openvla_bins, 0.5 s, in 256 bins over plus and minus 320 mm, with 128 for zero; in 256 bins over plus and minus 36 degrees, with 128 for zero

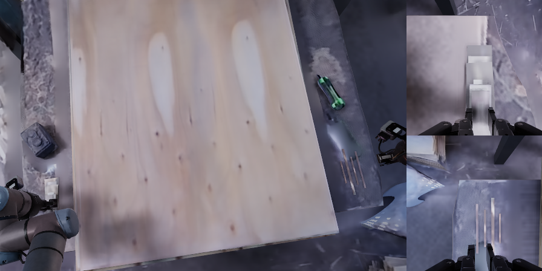R 566 79 992, 0 27 96, -99 13 -4, 18. L -528 243 1080, 0 26 96, -99 13 -3, 23. Camera 1141, 0 -27 -96

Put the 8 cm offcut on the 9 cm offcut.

128 128 128 128 128 128 52 128 128 128 128 128 128 0
